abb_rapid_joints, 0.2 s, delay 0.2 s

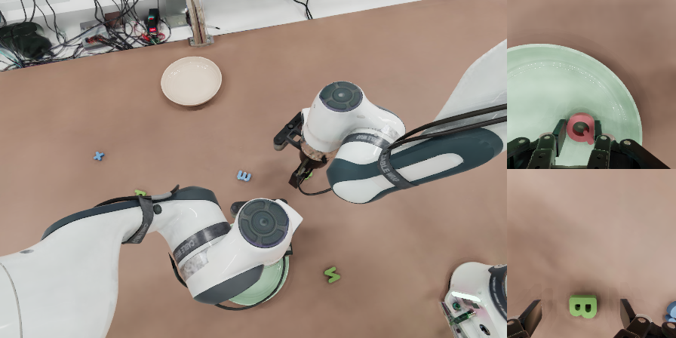R joints 24 21 13 -135 -12 156 11, 394 -209 15, 0 0 -100, 59 -81 0, 84. L joints -61 30 -10 -117 4 147 -65, 198 -31 32, 0 0 -100, -14 -99 0, 31. Camera 141 1 747, 38 -8 -92, -22 -98 0
T_ROB_R: MoveAbsJ [23.9,21.1,12.8,-135.2,-12.4,156.0,11.1], vmax, fine, tool0;
T_ROB_R: g_MoveTo 83.8;
T_ROB_L: MoveAbsJ [-60.8,29.7,-9.7,-117.4,4.5,146.7,-64.6], vmax, fine, tool0;
T_ROB_L: g_MoveTo 30.9;

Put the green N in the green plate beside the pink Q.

T_ROB_R: g_MoveTo 84.0;
T_ROB_L: MoveAbsJ [-60.7,26.7,-10.3,-117.3,3.9,143.6,-64.5], vmax, fine, tool0;
T_ROB_L: g_MoveTo 47.0;
